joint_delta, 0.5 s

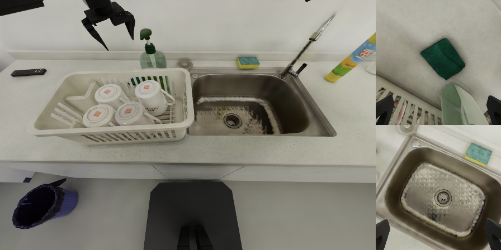R joints -88 58 58 -111 -85 -26 89, 561 -258 347, 49 24 -84, 43 -90 0, 99. L joints 99 -28 -102 60 117 69 -67, 717 272 189, 13 3 -99, 62 -78 5, 100. Torso joints 78. Base. Camera 220 24 413, 51 -1 -86, -2 -100 0

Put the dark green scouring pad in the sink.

L396547594397471578540499 B500500500
